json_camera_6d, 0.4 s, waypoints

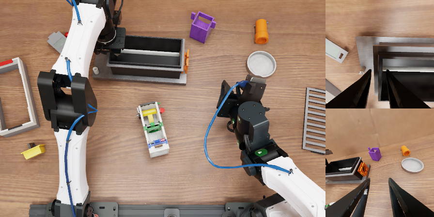R 189 -63 812, -10 -76 65, 96 9 25, 40. L -157 -173 902, -1 29 96, 100 6 -1, 32. Camera 895, 1 -31 -95
{"right": {"position": [0.189, -0.063, 0.812], "rotation": [0.247, -0.647, -0.721, 0.964, 0.089, 0.249], "gripper": 0.040}, "left": {"position": [-0.157, -0.173, 0.902], "rotation": [0.062, -0.954, 0.292, 0.998, 0.062, -0.011], "gripper": 0.032}}

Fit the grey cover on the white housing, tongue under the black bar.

{"right": {"position": [0.189, -0.064, 0.812], "rotation": [0.244, -0.649, -0.721, 0.964, 0.086, 0.250], "gripper": 0.039}, "left": {"position": [-0.153, -0.180, 0.884], "rotation": [0.064, -0.967, 0.247, 0.998, 0.062, -0.017], "gripper": 0.032}}
